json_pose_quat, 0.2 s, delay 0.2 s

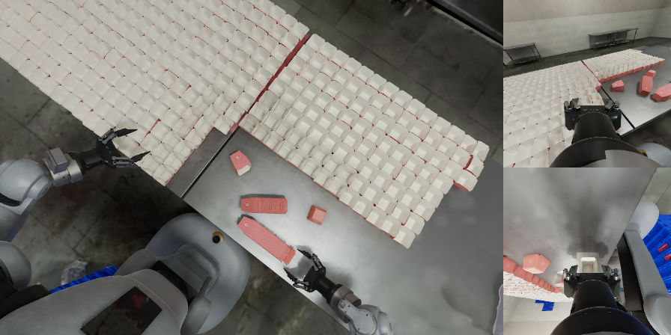R 301 -264 32, -3 71 -70, -100 -3 1, 75. L 313 332 191, 79 -25 -55, -35 -93 -8, 77. Camera 355 -54 975, 12 9 -99, 61 -79 0
{"right": {"position": [0.301, -0.264, 0.032], "rotation": [0.267, -0.661, 0.643, 0.280], "gripper": 0.075}, "left": {"position": [0.313, 0.332, 0.191], "rotation": [0.047, 0.864, -0.176, 0.469], "gripper": 0.077}}

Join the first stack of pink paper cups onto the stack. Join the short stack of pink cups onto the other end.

{"right": {"position": [0.335, -0.230, 0.102], "rotation": [0.217, -0.732, 0.596, 0.248], "gripper": 0.076}, "left": {"position": [0.367, 0.247, 0.154], "rotation": [0.145, 0.791, -0.418, 0.423], "gripper": 0.076}}
